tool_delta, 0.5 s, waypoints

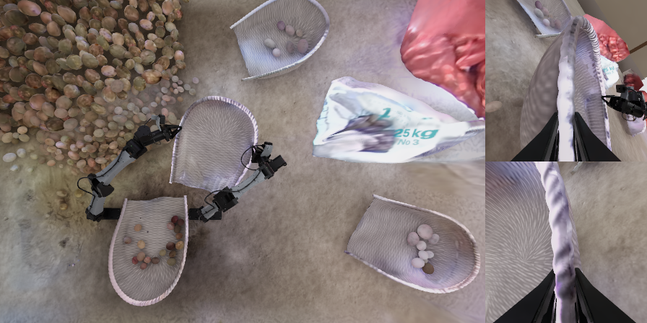R 65 1270 225, -38 50 78, 83 55 5, 20. L -344 1178 318, 84 31 45, 51 -72 -47, 18. Camera 1433, 0 99 12, 100 0 0

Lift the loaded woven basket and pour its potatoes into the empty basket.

R474530511491490497480 L471475515506493496482
